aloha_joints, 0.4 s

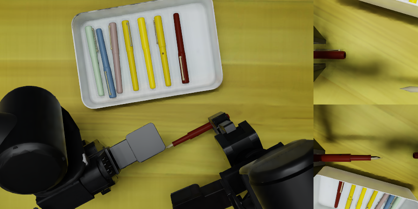R joints -90 -33 131 -141 -51 68 -28, 277 -99 79, 42 21 -88, 78 41 47, 12. L joints -77 38 -119 -120 111 51 49, 204 117 27, 0 0 -100, -88 -47 0, 32. Camera 300 2 698, 2 2 -100, 0 -100 -2
[-1.339, 0.660, -2.073, -2.091, 1.944, 0.893, 0.863, 0.30, -1.571, -0.580, 2.281, -2.461, -0.890, 1.182, -0.484, 0.11]

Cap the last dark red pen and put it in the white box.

[-1.317, 0.650, -2.082, -2.064, 1.908, 0.886, 0.840, 0.30, -1.571, -0.580, 2.281, -2.461, -0.890, 1.182, -0.484, 0.00]
